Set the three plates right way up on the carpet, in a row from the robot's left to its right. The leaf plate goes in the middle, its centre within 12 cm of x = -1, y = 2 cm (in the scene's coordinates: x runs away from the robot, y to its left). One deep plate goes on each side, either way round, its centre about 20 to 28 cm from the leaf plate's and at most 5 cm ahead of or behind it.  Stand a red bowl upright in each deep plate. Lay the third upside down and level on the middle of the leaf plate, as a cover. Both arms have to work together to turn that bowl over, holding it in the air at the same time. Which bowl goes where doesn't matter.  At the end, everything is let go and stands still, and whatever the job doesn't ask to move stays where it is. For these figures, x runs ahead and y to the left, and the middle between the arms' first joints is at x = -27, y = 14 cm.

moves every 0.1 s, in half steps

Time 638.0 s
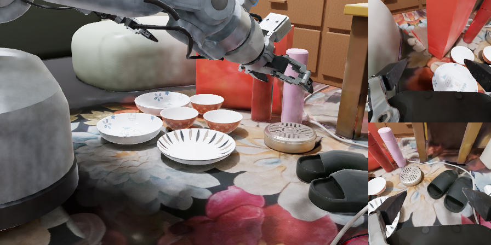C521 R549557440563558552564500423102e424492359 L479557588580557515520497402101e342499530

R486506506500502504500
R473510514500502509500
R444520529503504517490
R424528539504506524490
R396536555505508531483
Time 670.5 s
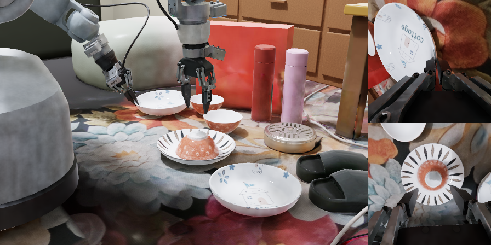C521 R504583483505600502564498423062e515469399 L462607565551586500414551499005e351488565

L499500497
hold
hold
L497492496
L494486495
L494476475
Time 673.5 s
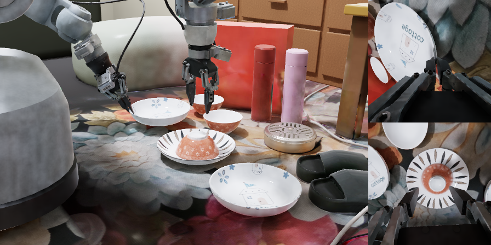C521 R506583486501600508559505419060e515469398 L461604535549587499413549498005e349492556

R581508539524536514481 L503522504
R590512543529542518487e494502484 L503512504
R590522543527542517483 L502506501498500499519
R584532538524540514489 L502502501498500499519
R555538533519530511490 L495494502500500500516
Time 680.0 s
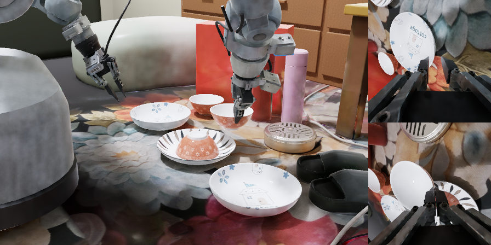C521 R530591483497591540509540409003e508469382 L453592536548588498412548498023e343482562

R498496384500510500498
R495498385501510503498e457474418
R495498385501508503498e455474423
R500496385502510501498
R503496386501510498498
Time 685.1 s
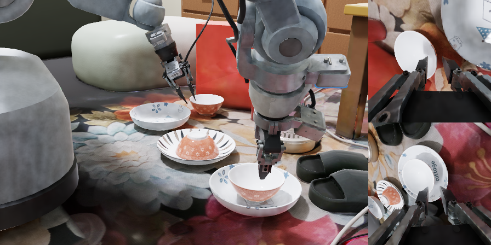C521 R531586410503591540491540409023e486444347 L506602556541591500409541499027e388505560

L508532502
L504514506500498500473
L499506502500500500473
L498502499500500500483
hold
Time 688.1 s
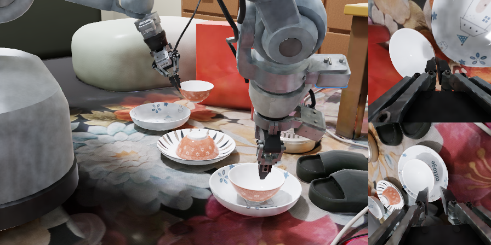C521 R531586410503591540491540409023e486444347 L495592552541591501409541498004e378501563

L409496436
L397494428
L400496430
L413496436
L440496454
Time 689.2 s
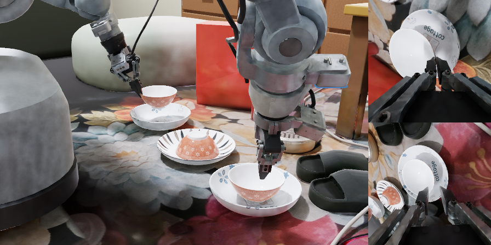C521 R531586410503591540491541409023e486444347 L469591535541591500409541498004e357494561

L504530495497500501497
L505548494496500500497
L504558495495500502497
L502542496
L502524501
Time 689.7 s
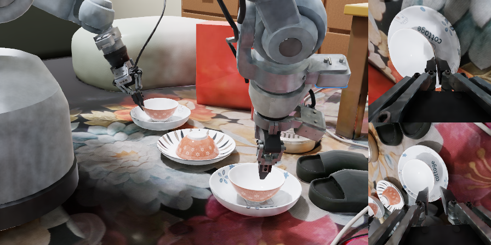C521 R531586410503591540491541409023e486444347 L470601534540592498408540497004e359497559

L502510496500502500521
L502504496500502500521
L502500496500502500517
L501502498500500500505
hold
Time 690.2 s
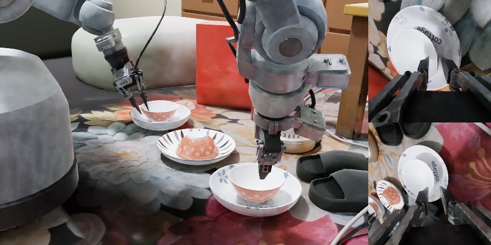C521 R531586410503591540491541409023e486444347 L470602534540592498408540497023e359497559

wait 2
L495490497
L489478499
L476450500
L468428502
L464412501
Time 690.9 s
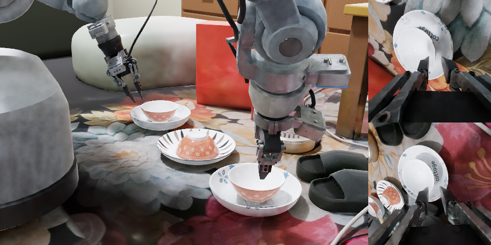C521 R531586410503591540491541409023e486444347 L465591535540592498408540497023e355492563

L463410498
L472430498
L482452496
L490476497
L496492498
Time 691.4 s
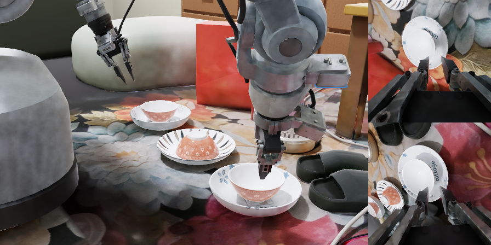C521 R531586410503591540491541409023e486444347 L460579535540591498409540497023e349483568

hold
hold
hold
hold
hold
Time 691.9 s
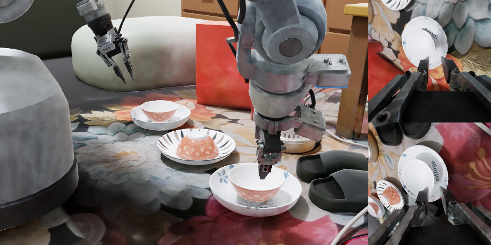C521 R531586410503591540491541409023e486444347 L460579535540592498408540497023e349483568

hold
hold
hold
hold
hold
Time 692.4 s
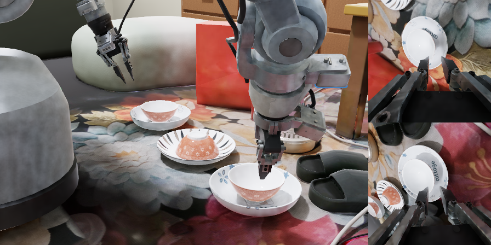C521 R531586410503591540491541409023e486444347 L460579535540592498408540497023e349483568

hold
hold
hold
hold
hold
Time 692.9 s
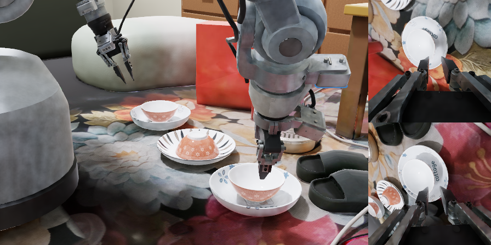C521 R531586410503591540491541409023e486444347 L460579535540592498408540497023e349483568

done
